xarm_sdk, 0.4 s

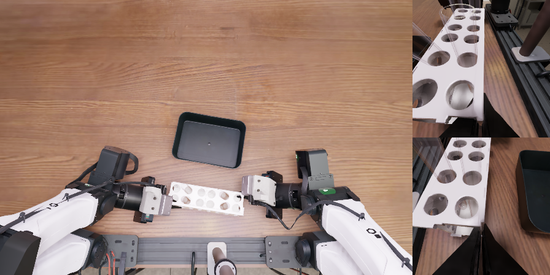R 128 -96 53, 6 81 -58, 100 -7 0, 4. L 103 63 49, -12 -88 -47, -99 13 1, 4. Camera 60 -4 785, 28 -1 -96, 1 -100 1
right.set_servo_cartesian([128.1, -96.2, 52.7, 179.7, -54.6, 86.2])
right.set_gripper_position(37)
left.set_servo_cartesian([103.4, 62.7, 49.2, 178.4, -62.2, -95.9])
left.set_gripper_position(36)

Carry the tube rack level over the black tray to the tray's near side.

right.set_servo_cartesian([120.5, -93.8, 43.3, 180.0, -54.8, 88.0])
right.set_gripper_position(383)
left.set_servo_cartesian([97.8, 62.5, 42.1, 177.9, -61.1, -97.1])
left.set_gripper_position(382)
